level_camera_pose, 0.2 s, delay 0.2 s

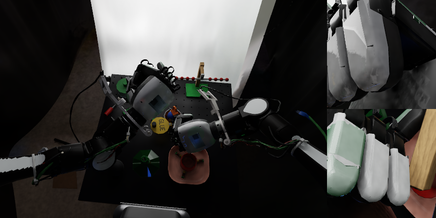R 73 651 313, -13 95 28, 89 -1 45, 17, tips 39 93 68, 39 50 73, 24 75 5, 40 72 -8, 55 71 -20. L -39 467 383, 0 47 88, 84 -47 25, 64, tips 15 -117 83, 16 -27 86, 14 -73 18, 31 -74 7, 48 -74 -3. Camera 740, 1 86 51, 100 -1 0
R518663328487595528589499545017t500500500i500500500m500500500r500500500l500500500 L490617346500547588584453525064t500500500i500500500m500500500r500500500l500500500

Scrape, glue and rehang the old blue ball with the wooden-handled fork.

R518666328487595528590499544000 L490617346500547588584453526070i500499500
